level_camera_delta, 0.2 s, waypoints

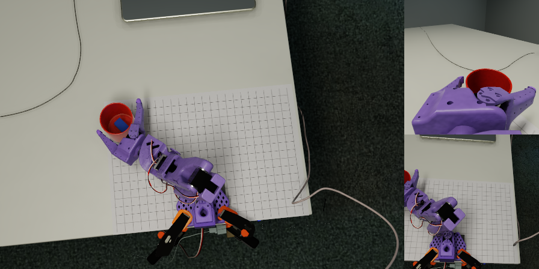R -191 1132 237, -82 24 52, 54 0 84, 91. Camera 1219, 0 98 19, 100 0 0

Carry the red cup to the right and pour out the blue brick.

R501520504501500501500
